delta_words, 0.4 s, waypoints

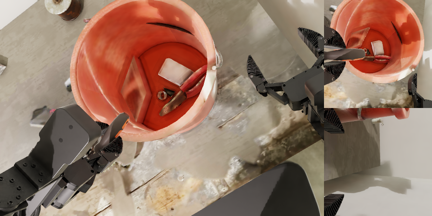R 51 707 219, -44 27 86, 89 -1 46, 105. L -234 511 11, 13 93 35, 70 17 -69, 23. Camera 855, -26 96 11, 97 26 0

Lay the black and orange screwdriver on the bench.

L left 14 down 50 near 69 tipnear 2 cw 1 tipleft 1 close 23
